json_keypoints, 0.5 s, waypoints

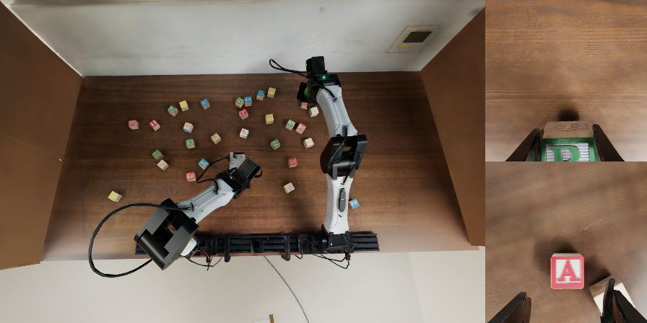R 578 -230 84, 38 -11 -92, -26 -96 1, 47. L 262 72 34, 42 1 -91, 1 -100 -1, 30. Camera 38 53 933, 30 0 -95, -1 -100 0
{"right": {"points": [532.7, -216.5, 194.6, 587.0, -197.3, 84.2, 569.4, -262.0, 84.6]}, "left": {"points": [210.7, 70.9, 142.5, 261.8, 47.1, 33.7, 261.4, 96.7, 34.0]}}

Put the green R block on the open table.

{"right": {"points": [532.7, -216.6, 194.5, 587.0, -197.2, 84.1, 569.5, -261.8, 84.4]}, "left": {"points": [208.9, 72.8, 138.6, 258.2, 64.4, 29.1, 258.2, 84.4, 29.3]}}
